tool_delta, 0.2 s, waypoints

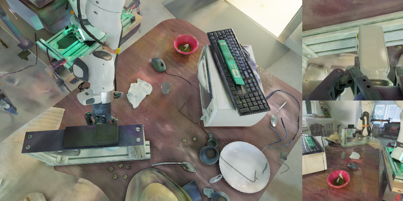R -219 837 264, -12 79 -60, 98 0 -20, 43. Camera 965, -1 89 45, 100 1 0

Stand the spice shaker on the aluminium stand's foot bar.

R482501525495499493460
